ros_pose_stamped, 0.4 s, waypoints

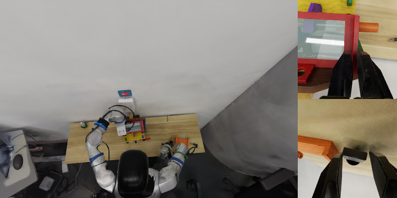R 232 -223 19, 50 -38 -78, 30 92 -26, 31. L 301 107 230, -7 -1 -100, -15 99 0, 6. Camera 30 -40 1205, 43 -2 -90, -1 -100 2
right_pose: {position: {x: 0.2318, y: -0.2225, z: 0.0195}, orientation: {x: 0.106, y: 0.936, z: -0.171, w: 0.287}}
right_gripper: {position: 0.0305}
left_pose: {position: {x: 0.3011, y: 0.1067, z: 0.2301}, orientation: {x: 0.075, y: -0.997, z: 0.002, w: 0.036}}
left_gripper: {position: 0.0059}

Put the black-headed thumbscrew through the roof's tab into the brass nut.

right_pose: {position: {x: 0.2301, y: -0.2243, z: 0.0182}, orientation: {x: 0.131, y: 0.937, z: -0.133, w: 0.295}}
right_gripper: {position: 0.0300}
left_pose: {position: {x: 0.3008, y: 0.1065, z: 0.2300}, orientation: {x: 0.075, y: -0.996, z: 0.002, w: 0.037}}
left_gripper: {position: 0.0000}
